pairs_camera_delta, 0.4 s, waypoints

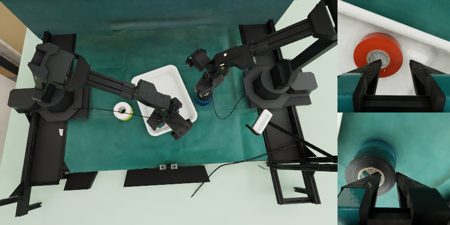R 173 -105 792, 2 28 96, 75 -64 17, 21. L -18 26 792, -1 28 96, -75 63 -19, 41. Camera 807, -1 -28 -96

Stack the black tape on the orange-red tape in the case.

R: position x=-58 y=+20 z=-64 rotation rx=-0.6 ry=-2.4 rz=+0.9 grip=-21 | L: position x=-76 y=-23 z=-50 rotation rx=-0.5 ry=+2.7 rz=-0.8 grip=+1
